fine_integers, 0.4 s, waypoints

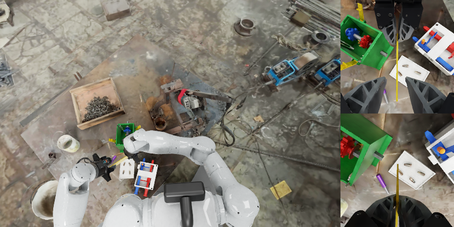R 271 277 174, -6 35 -93, -84 -52 -14, 3. L 225 341 220, 34 -30 -89, -84 -52 -15, 26. Camera 51 39 1213, 41 -2 -91, -5 -100 -1
27072,27693,17366,-24912,13538,3254,308,22538,34118,21961,25643,-14900,7058,2605

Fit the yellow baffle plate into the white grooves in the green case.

27072,27694,17369,-24901,13522,3255,0,24368,31843,17201,25518,-14818,7349,2628
